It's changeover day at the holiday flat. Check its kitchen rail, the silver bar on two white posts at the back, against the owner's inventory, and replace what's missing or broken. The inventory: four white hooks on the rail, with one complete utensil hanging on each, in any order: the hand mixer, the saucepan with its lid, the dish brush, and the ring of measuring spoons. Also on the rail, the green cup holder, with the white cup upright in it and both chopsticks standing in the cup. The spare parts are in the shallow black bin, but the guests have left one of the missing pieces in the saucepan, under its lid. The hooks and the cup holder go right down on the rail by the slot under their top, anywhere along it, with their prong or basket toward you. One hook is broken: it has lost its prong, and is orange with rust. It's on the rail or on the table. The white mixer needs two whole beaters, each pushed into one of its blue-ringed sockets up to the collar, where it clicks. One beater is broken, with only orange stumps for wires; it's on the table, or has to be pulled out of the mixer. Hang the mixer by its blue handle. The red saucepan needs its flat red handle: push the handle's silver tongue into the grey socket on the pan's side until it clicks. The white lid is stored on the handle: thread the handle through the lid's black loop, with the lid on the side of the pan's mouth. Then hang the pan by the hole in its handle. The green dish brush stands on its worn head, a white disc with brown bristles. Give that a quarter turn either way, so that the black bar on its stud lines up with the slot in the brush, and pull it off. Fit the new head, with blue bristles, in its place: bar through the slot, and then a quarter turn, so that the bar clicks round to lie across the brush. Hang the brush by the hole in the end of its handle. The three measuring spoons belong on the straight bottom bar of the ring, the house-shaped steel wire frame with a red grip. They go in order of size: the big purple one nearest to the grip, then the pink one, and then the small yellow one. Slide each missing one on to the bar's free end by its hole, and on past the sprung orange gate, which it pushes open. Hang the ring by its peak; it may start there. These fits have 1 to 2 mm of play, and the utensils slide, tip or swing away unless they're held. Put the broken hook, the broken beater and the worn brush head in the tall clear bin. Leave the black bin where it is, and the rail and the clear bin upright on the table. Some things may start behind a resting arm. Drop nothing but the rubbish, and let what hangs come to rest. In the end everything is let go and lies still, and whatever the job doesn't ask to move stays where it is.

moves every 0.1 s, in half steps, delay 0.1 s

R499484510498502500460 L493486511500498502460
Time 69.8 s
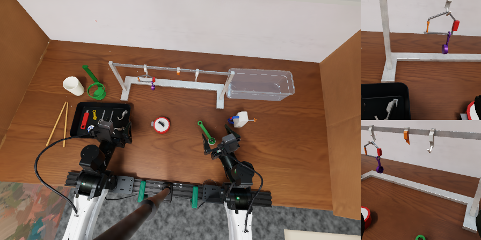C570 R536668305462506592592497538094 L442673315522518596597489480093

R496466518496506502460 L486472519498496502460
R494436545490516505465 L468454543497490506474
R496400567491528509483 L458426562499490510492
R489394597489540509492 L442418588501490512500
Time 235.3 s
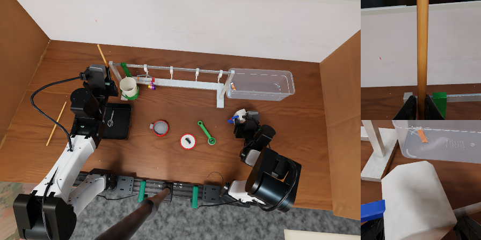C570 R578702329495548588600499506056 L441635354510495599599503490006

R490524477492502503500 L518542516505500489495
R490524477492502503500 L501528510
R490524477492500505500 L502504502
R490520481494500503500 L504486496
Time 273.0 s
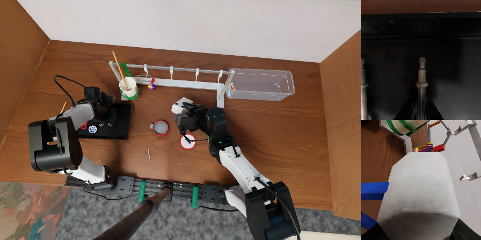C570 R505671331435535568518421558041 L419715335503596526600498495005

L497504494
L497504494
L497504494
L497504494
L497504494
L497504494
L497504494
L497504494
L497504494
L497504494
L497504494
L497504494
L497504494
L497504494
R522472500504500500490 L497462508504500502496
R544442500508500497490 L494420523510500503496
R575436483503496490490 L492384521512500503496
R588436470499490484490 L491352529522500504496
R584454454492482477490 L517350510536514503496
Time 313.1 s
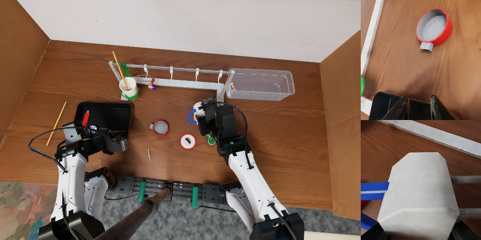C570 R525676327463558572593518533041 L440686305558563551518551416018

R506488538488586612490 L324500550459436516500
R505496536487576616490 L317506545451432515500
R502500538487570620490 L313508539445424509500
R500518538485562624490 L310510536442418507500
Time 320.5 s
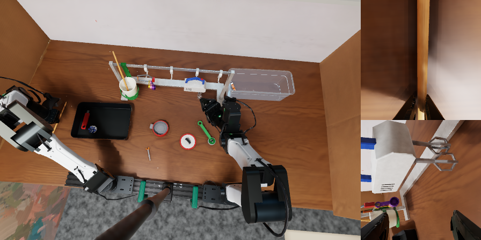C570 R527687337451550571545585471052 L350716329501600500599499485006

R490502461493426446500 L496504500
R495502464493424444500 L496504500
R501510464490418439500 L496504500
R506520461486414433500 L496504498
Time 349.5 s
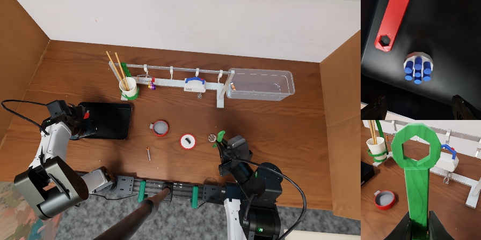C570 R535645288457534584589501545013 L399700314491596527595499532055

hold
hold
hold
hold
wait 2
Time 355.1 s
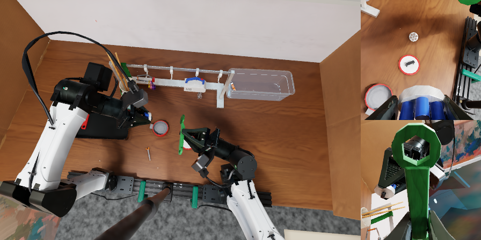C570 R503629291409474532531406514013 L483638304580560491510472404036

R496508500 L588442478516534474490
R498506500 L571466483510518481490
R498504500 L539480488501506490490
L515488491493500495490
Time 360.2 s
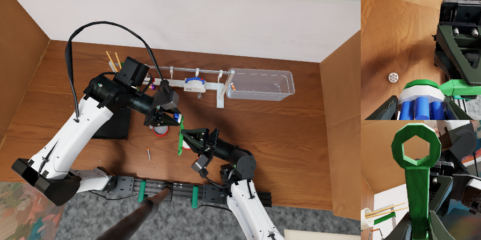C570 R502630291408475531530406516013 L503634300584549478488477403036

hold
hold
L504502500
L510504497
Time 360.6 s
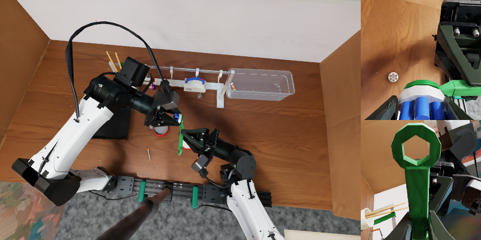C570 R502630291408475531531406516013 L503634300584550478488477403036

L508504497
L505504493
R498500496 L505504491
R498500496 L505502491
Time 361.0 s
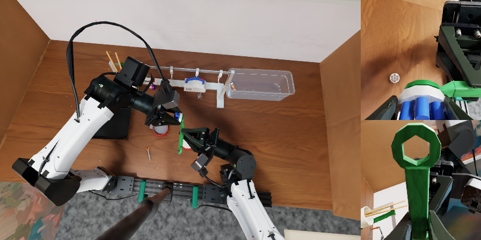C570 R502630292409475533531406516013 L504634300584549479489477403036

R498500496 L505502491
R498500496 L505502491
R498500496 L505502491
R498500496 L505502491
R498500496 L505502491
R498500496 L505502491
R498500496 L505502491
R498500496 L505502491
R498500496 L505502491
R498500496 L507502493498508500490
R498500496 L508504495498514500490
L510502497496518500490
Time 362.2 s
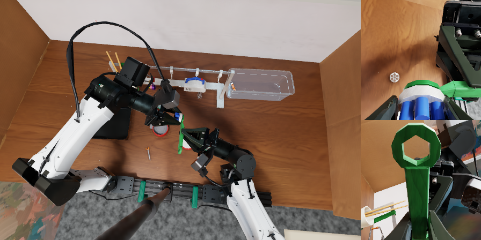C570 R502631292408476532530406517013 L503634300583550478489475404036

L514500503498522496490
R500494498 L514498503499518494490
R500494498 L512496501503512494490
R500494496 L510496499505508493490
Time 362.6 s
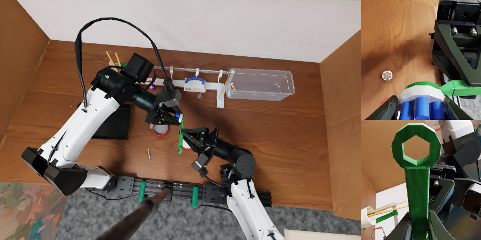C570 R502631292408476532531406517013 L504635300582550471483472406036

R500494496 L510496499504506496490
R500494496 L510496499504506496490
R500494496 L510496499504506496490
R500494496 L510496499504506496490
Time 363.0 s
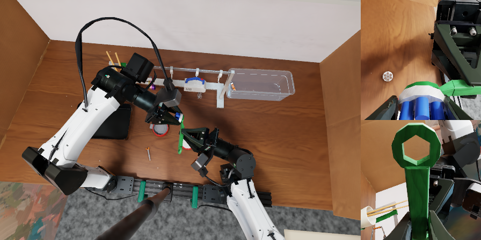C570 R502631292408476532531406517013 L504635300582550471483473405036

R500494496 L510496499502506496490
R500494496 L510496499502506498490
R498494496 L510496497502506498490
R497494494 L508496497
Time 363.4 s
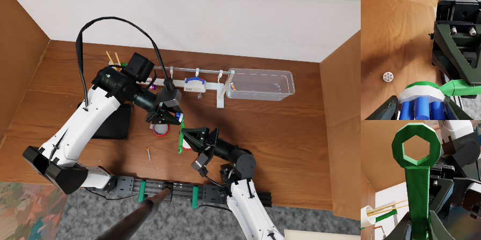C570 R502631292409476533531406517013 L504635301582550470482473405036

R497494494 L508496497
R497494494 L508496497
R497494494 L508496497517508492490
R497494494 L508496495531512489490
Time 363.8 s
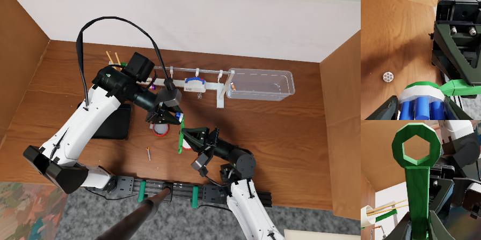C570 R503631293409476534531407517013 L504635301582549471480476405036

R497494492 L505496493545516486490
R495496488504494498490 L503500490551518485490
R495498490502494498490 L503500490557520487490
R495498492498494500490 L503502492563522486490
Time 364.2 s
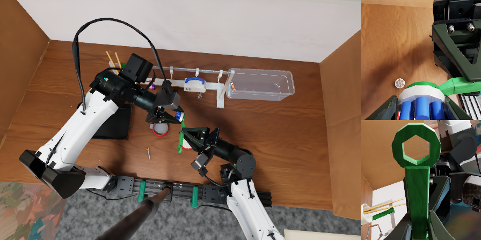C570 R503631293409476534530405513013 L504634301584548475475493403036

R497496492494494503490 L503504494553518489490
R497496494490494503490 L503506494544516494490
R498496496484494505490 L504508496536514497490
R498496496484494505490 L504508498534514499490
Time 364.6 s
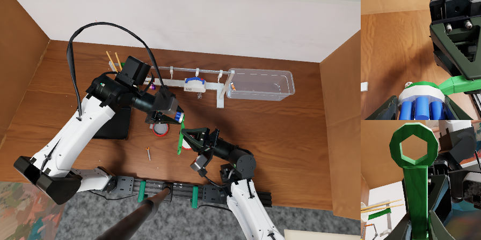C570 R502630292409476532529405509013 L504634301585547477473502404036

R498498498484494505490 L504508498534512499490
R498498498486494505490 L504506498534512499490
R498498498486494503490 L504506498532512499490
R498496496488494503490 L504506498532512497490
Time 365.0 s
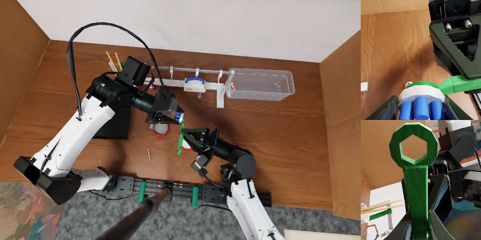C570 R502630292409476532529405510013 L504634300585547477473503404036

R498496496488496503490 L504506498532512497490
R498496498488496503490 L504506498532512499490
R498498500490496503490 L504506498532512497490
R498496498492496503490 L504504498534512497490
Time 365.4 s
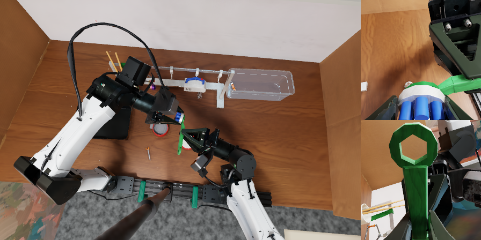C570 R502631292409476533529405512013 L504634300585547477473502404036

R498496498494496503490 L504504498534512497490
R498496498494496503490 L504504500534514497490
R498496500494496503490 L504504500536514497490
R498496500 L504504500536514497490
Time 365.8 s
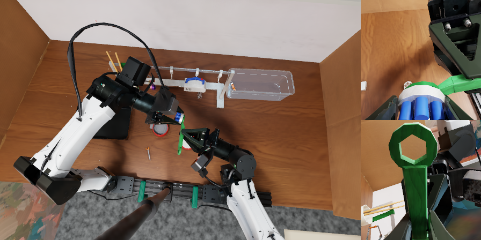C570 R502630292409476532530406514013 L504634300585547477473501404036

L504504500536514497490
R498496498 L504504500536514497490
R498496498 L504504500536514497490
R498496498 L504504500536514497490
L502502500514506499490
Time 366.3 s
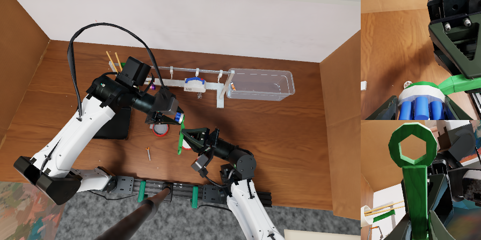C570 R502630292409476532530406515013 L504634300585547477473501404036

L498500500494498503490
hold
hold
R500496502510502497490 L502496502508504497490
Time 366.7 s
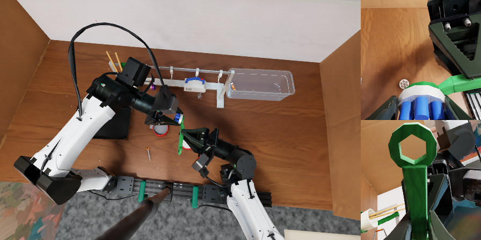C570 R502631292408476531532407521013 L504635300585548476476495403036

R500496502512504497490 L502494502510504495490
R500498500512504497490 L504496502510504497490
R500498500512504497490 L504496502510504497490
R500498500512504497490 L504496502510504497490
R500498500510504497490 L504496502510504497490
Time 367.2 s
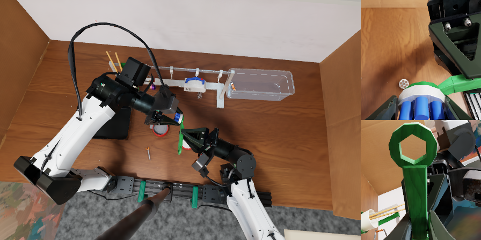C570 R502630292408476531531407520013 L504635300585548476476496403036

R500498500510504497490 L504496502508504497490
R500496500508502499490 L502496502508504497490
R502496500506502499490 L502496502506504497490
L504496502506504497490
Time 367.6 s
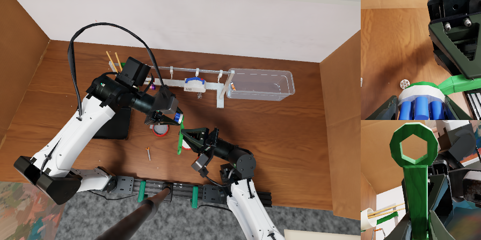C570 R502631292408476531531407518013 L504635300585548476475497403036

L504496502506504497490
L504496502506504497514
L504496502506504497506
L504496502506504497500
R502496502506504499490 L504496500
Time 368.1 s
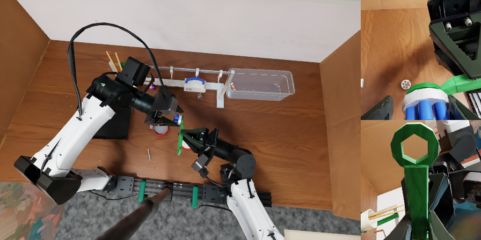C570 R502631292408476531530407519013 L504634300585547476473499404042

R502498502506504499490 L502496502
R502498502506504499490 L502496502
L502496502
hold
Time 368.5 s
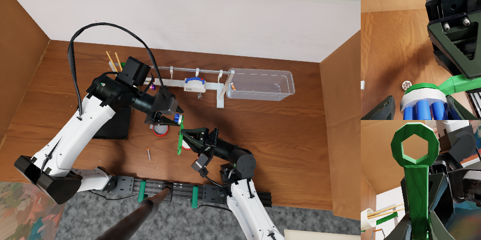C570 R502630292408476531530406517013 L504634300585547476473500404041

hold
L498498498496498502500
L494500499496496502500
L492500499496496502500
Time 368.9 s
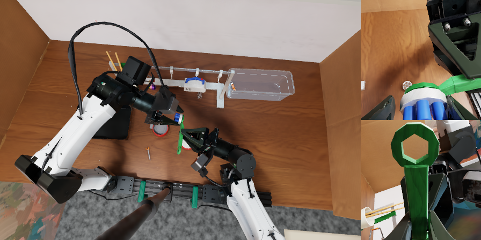C570 R502630292408476532530406516013 L504634300585547476473500404041

L490500499494496503500
L490500499494496503500
L492498501
L492498503
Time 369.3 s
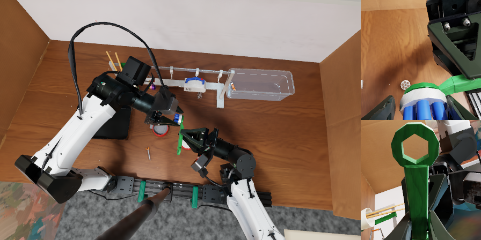C570 R502630291408476531530406516013 L504634300584547475473498404041

L492498503
L492498503
L494498503
R502500504 L496496500
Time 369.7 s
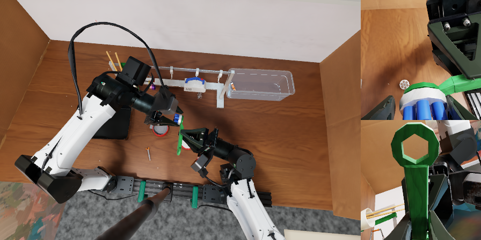C570 R502630291408476530530406516013 L504634300584548475473497404041

L496496500
L496496500
L498496500
L498496500
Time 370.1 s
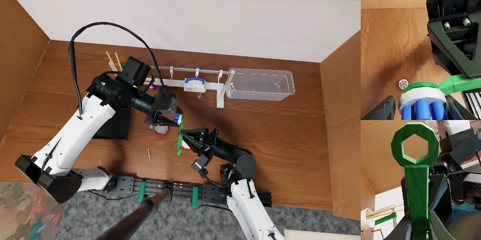C570 R502630291408476531530406516013 L503634300584548475474496404041

L498496500
L498496500
L498496500
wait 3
L498498498500496502500
L498498498496494502500
L496500500494490505500
L496506500493488507500
L496510500491488507500
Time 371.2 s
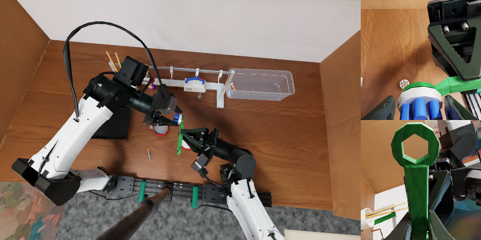C570 R502630291408476531530406516013 L503632300585548479478496402041

L496514500489488509500
L498520498489492509500
L500522500491496507500
L500520498494498505500
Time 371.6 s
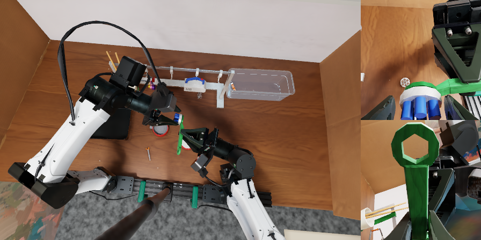C570 R502630291408476531530406516013 L502632300585549481482493402041

L500520498496500504500
L500520498496500504500
L502516498
L502510498
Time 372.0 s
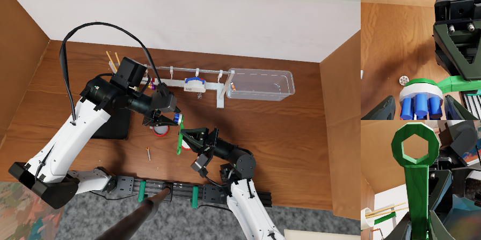C570 R502630291408476531530406516013 L502633300585549481483491402041

L502506500
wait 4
L502502500
L504502500
L504502500
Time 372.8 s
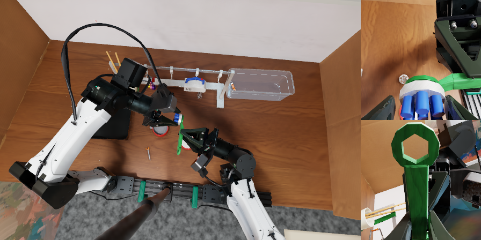C570 R502630291408476531530406516013 L502634300585550481483491402041

L502502498
L502502498
L502502498
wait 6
L500502500498500500460
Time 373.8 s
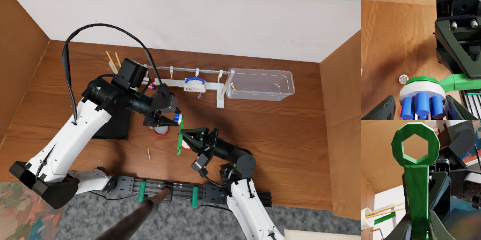C570 R502630292408476531530406516013 L502634300585550481483491402041

L500500500500500500460
L500500500500500500466
L500500500500500500466
L500500500500500500466
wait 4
L502500500499500508490
L504500498497500516490
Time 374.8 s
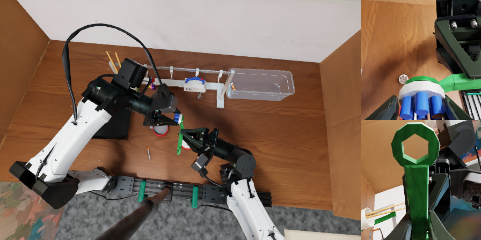C570 R502630291408476531530406516013 L502634300584550481483491402036

L508498501499500514490
L510496503503502508490
L508496503518506500490
L508496501532510497490
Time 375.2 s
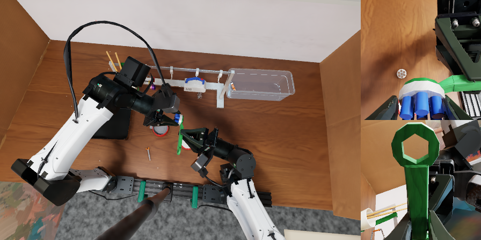C570 R502630292408476531530406517013 L503635300581555481484489402036

L506496501548516494490
R498500496 L502498496557520491490
R497502494 L501498494563522490490
R497500494 L499498494567522490490
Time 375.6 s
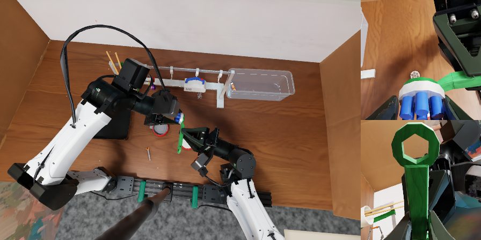C570 R502630292409476532530406516013 L503634301583554489478514404036

R498502496 L500500496548516494490
R498502496 L500500496528512497490
R498500496 L500500496514508501490
R498500496 L502500496510506501490
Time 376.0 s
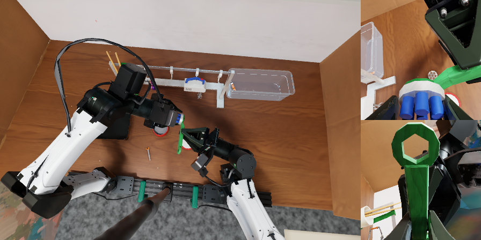C570 R502630292408476532530406515013 L503634301584554494473532409036

L500500496506504501490
L500500496506502501490
hold
hold
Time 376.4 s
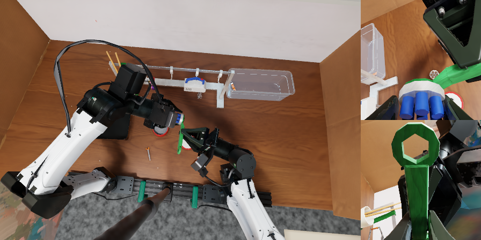C570 R502630292408476532530406516013 L503634300584554495472535410036

hold
hold
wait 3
L502500498522508494490
L502498498547516490490
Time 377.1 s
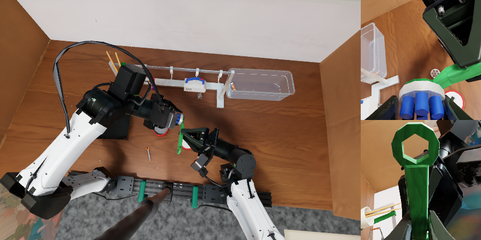C570 R502630292408476532530406516013 L503634300584554496472538412036

L500498498569522486490
L500498498581526484490
L500498498587528486490
L500500498589528488490
